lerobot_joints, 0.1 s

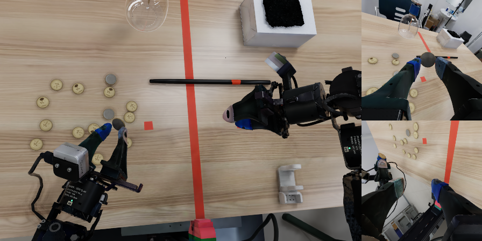R joints 18 15 -12 84 60 -19 -90, 268 -29 160, -2 68 -73, -10 -73 -68, 41. L joints 22 -30 9 75 -36 -34 -27, 260 176 137, 89 -45 -12, -37 -83 42, 24. Camera 151 201 701, 20 -24 -95, -6 -97 23
{"right_j1.pos": 18.0, "right_j2.pos": 14.8, "right_j3.pos": -11.8, "right_j4.pos": 84.3, "right_j5.pos": 59.6, "right_j6.pos": -18.9, "right_j7.pos": -89.5, "right_grip.pos": 45, "left_j1.pos": 21.9, "left_j2.pos": -29.7, "left_j3.pos": 8.6, "left_j4.pos": 75.2, "left_j5.pos": -36.1, "left_j6.pos": -34.0, "left_j7.pos": -26.7, "left_grip.pos": 26}

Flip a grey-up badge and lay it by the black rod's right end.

{"right_j1.pos": 21.5, "right_j2.pos": 12.1, "right_j3.pos": -13.9, "right_j4.pos": 78.2, "right_j5.pos": 66.5, "right_j6.pos": -21.5, "right_j7.pos": -89.5, "right_grip.pos": 45, "left_j1.pos": 22.4, "left_j2.pos": -26.2, "left_j3.pos": 10.8, "left_j4.pos": 72.9, "left_j5.pos": -31.1, "left_j6.pos": -37.7, "left_j7.pos": -38.9, "left_grip.pos": 13}
